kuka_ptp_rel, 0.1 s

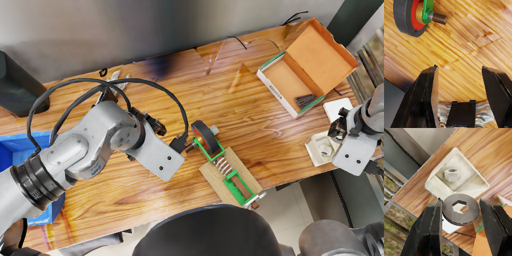R joints -129 -111 140 1 -8 -50 57, 176 -315 103, 0 0 -100, 68 73 0, 35. L joints -98 61 -79 -20 -10 10 -69, 261 41 130, 8 -27 -96, -54 80 -27, 42. Camera 87 15 698, 30 -8 -95, -27 -96 0

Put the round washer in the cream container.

R: PTP_REL {A1 0.17, A2 0.09, A3 -0.11, A4 0.01, A5 0.00, A6 0.00, A7 -0.01}
R: GRIP(0.0)
L: PTP_REL {A1 -0.68, A2 -2.55, A3 -0.39, A4 1.83, A5 0.12, A6 -0.03, A7 -0.91}
L: GRIP(41.8)
